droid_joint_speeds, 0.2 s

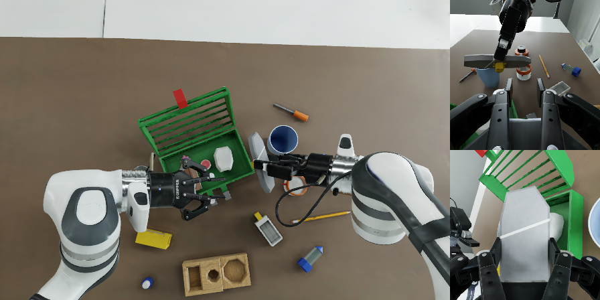R joints 5 3 9 -131 85 129 -62, 535 -108 157, 18 86 -48, 34 -51 -79, 61. L joints 4 1 -34 -132 -93 126 127, 466 -3 191, 5 -93 -37, -100 -6 1, 35. Camera 449 0 875, 16 -2 -99, 2 -100 2

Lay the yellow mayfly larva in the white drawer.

[-0.07, -0.01, -0.08, -0.06, 0.16, -0.24, 0.23, 0.77, 0.00, 0.31, 0.04, 0.27, -0.12, -0.11, 0.16, 0.59]
